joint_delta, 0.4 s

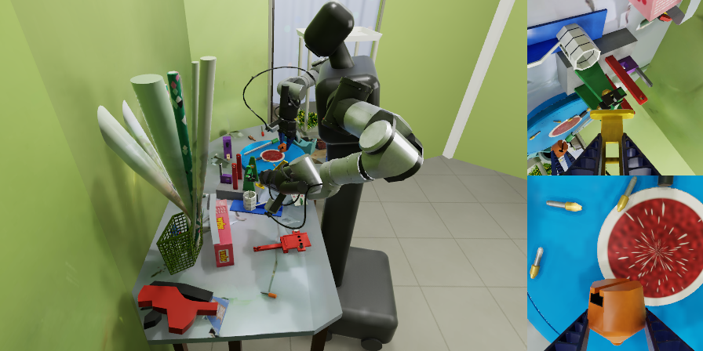R joints -27 -72 39 -139 -60 83 -68, 231 -229 124, 10 11 -99, 70 -71 -1, 44. L joints 63 81 17 -143 150 7 55, 242 220 219, 60 -55 -59, 79 26 56, 18. Camera 58 1124 886, 17 -81 -57, -98 -20 0

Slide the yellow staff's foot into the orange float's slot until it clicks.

R500500500500500500500456 L533501546489522543459482
